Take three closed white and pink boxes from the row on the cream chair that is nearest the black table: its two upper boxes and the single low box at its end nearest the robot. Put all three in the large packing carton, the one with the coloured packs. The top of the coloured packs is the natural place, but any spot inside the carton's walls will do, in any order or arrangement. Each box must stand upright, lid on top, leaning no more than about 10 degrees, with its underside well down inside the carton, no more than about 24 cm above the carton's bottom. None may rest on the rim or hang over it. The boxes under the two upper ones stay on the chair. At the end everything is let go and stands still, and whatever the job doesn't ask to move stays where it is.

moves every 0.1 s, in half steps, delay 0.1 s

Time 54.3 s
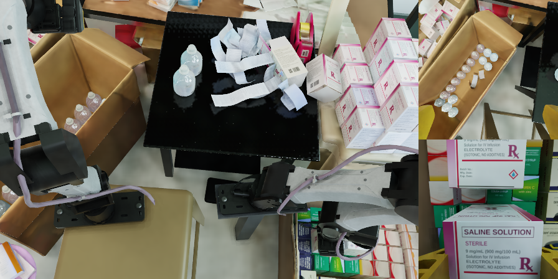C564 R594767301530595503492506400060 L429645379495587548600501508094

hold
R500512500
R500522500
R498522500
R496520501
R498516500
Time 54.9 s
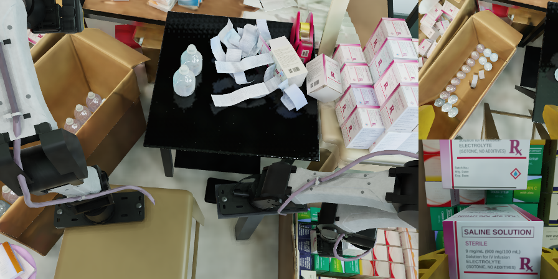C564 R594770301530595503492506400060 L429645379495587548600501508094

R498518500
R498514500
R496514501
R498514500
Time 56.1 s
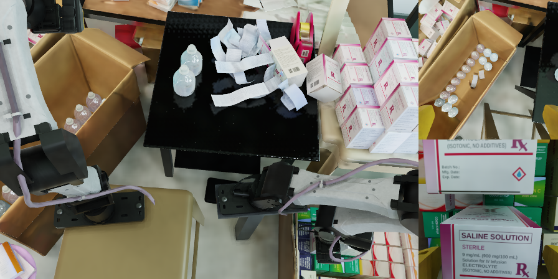C564 R595775301531595503492505400086 L429645379495587548600501508094

R496500503
R496500501
hold
hold
hold
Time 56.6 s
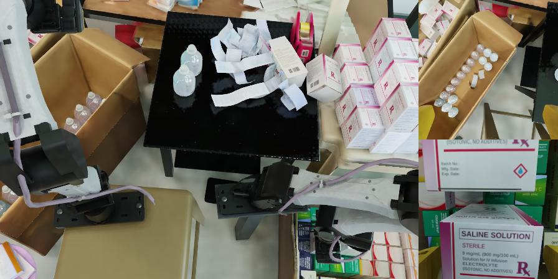C564 R595775301530595503492506401086 L429645379495587548600501508094

hold
R500466500
R502434500
R512390496
R523368492496500490500
R528358498494498485507
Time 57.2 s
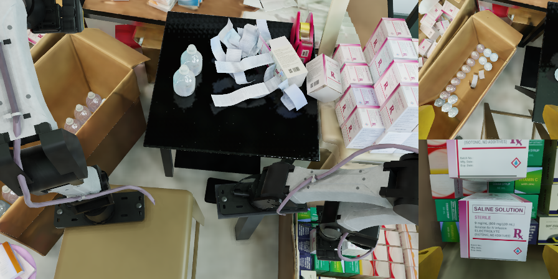C564 R592764302525597505491507401086 L429645379495587548600501508094

R533358503493498479507
R536362510492496475500
R539364514490496475500
R537366516490496475500
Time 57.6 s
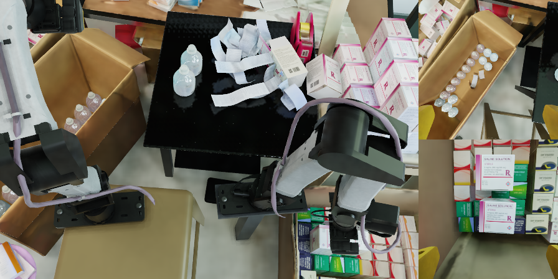C564 R595740304532595504493506400092 L429645379495587548600501508094

R543362513490498473500
R555354514489500469500
R553352516489500469500
R549356531489500469500
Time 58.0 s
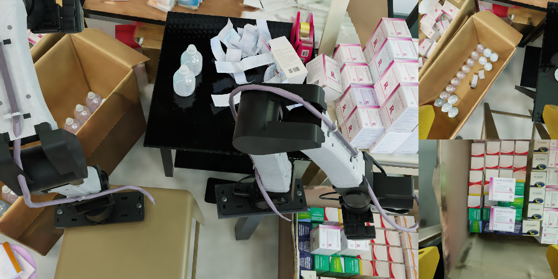C564 R598719308540591503497504400092 L429645379495587548600501508094

R545360541489500469500
R538374563489502469500
R532384576489504467500
R524412575491508471500
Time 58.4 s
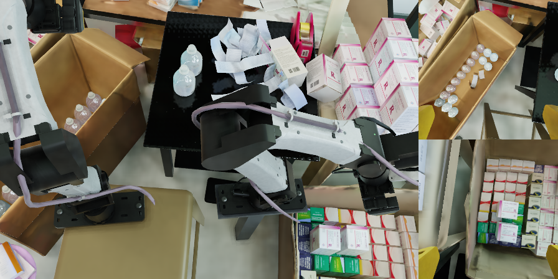C564 R603699319552586503505500400092 L429645379495587548600501508094

R521434566492512473500
R516448560494514477500
R516460536495516481500
R514466538495516481500
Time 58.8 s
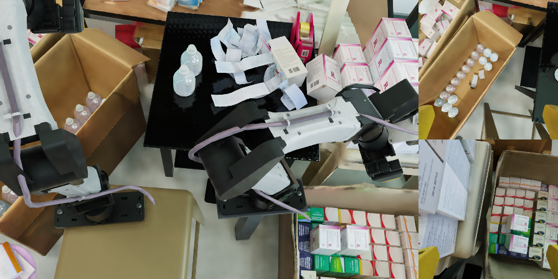C564 R604690335560580502508496400092 L429645379495587548600501508094

R514472552495514481500
R513472567495510479500
R516472548497512480500
R518470540499512480500
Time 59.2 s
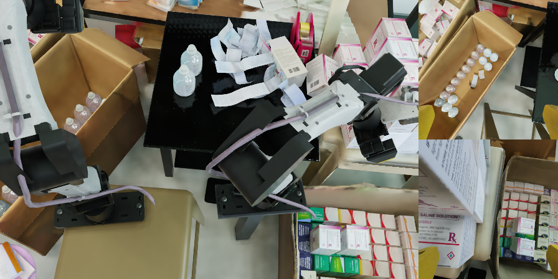C564 R603691344563578499508492401092 L429645379495587548600501508094

R518470536501510480500
R516474538501508482500
R515476532501508482500
R515476528501508484500
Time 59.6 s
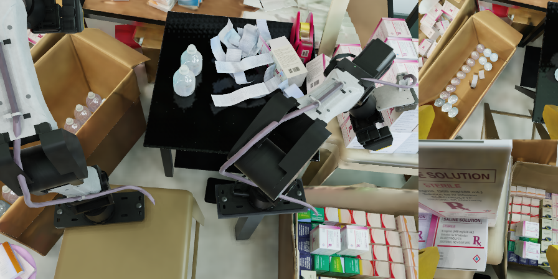C564 R604690351566575497506491401092 L429645379495587548600501508094

R514476524502506486500
R516474522502506486500
R514476522502504486500
R514476522502504486500
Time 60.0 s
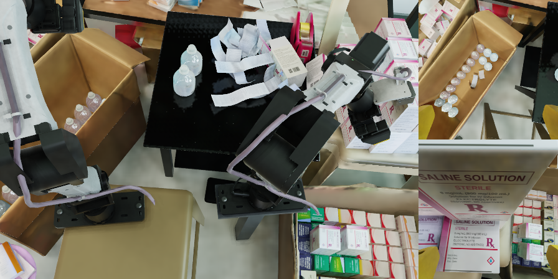C564 R604690354568574496505491401092 L429645379495587548600501508094

R514476522500504486500
R513476518500504488500
R514476512502504488500
R513476508502504489500
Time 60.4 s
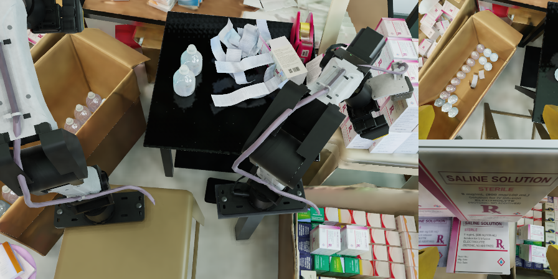C564 R604690356569573496504490401092 L429645379495587548600501508094

R513476506502502489500
R511478506502502489500
R511478506500502490500
R509480505501502492500
